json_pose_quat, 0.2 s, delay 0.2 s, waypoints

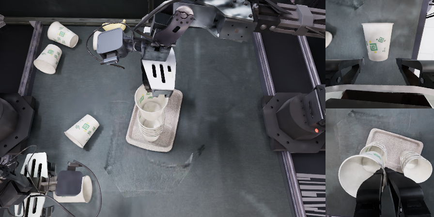R 5 4 254, -12 24 -96, 99 9 -10, 1. L -203 252 84, -1 -12 -99, -100 -8 2, 62. Camera -244 0 711, 40 -5 -92, -2 -100 5
{"right": {"position": [0.005, 0.004, 0.254], "rotation": [0.128, -0.673, -0.727, -0.050], "gripper": 0.001}, "left": {"position": [-0.203, 0.252, 0.084], "rotation": [0.046, 0.733, -0.677, 0.037], "gripper": 0.062}}

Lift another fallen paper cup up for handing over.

{"right": {"position": [0.006, 0.004, 0.254], "rotation": [0.130, -0.673, -0.727, -0.048], "gripper": 0.000}, "left": {"position": [-0.203, 0.250, 0.081], "rotation": [0.044, 0.733, -0.678, 0.041], "gripper": 0.063}}
